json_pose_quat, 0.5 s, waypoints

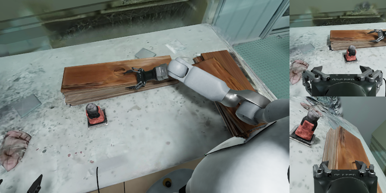R 636 12 119, 52 76 -38, 78 -25 57, 74. L 304 451 336, 75 -33 -58, -40 -92 1, 102. Camera 88 196 809, 49 -27 -83, -50 -87 -1
{"right": {"position": [0.636, 0.012, 0.119], "rotation": [0.086, -0.568, -0.606, -0.550], "gripper": 0.074}, "left": {"position": [0.304, 0.451, 0.336], "rotation": [0.098, 0.871, -0.177, 0.448], "gripper": 0.102}}

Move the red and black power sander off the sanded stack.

{"right": {"position": [0.614, 0.016, 0.160], "rotation": [0.081, -0.572, -0.602, -0.551], "gripper": 0.075}}
